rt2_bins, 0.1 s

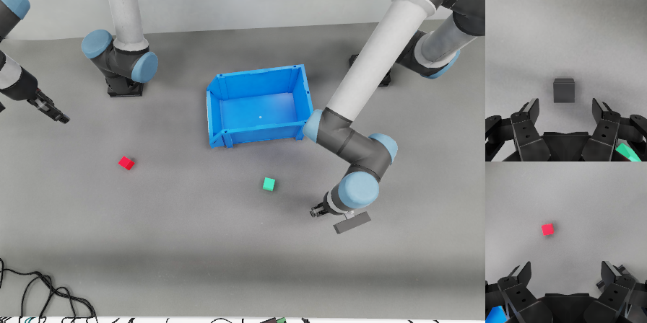R 331 -521 341, 2 1 -100, -67 -74 -2, 85. L 581 265 104, 0 0 -100, 36 -93 0, 65. Camera 698 39 961, -31 -5 -95, 1 100 -6

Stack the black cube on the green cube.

0 128 128 128 128 128 128 0 127 128 115 128 128 128 61
